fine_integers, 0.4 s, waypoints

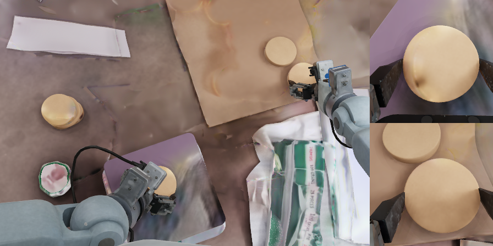R 615 -243 26, 61 21 -77, 33 -94 0, 83. L 274 103 138, 41 -23 -88, -48 -88 0, 84. Camera 99 24 1192, 29 3 -96, 10 -99 0
61500,-24322,2639,-28082,-4740,-10191,8289,27400,10259,13814,28430,-7318,7106,8410

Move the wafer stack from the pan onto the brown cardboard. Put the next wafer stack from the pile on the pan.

62034,-24677,1953,-28161,-4682,-10223,10098,26834,9645,13110,28419,-7332,7094,10092
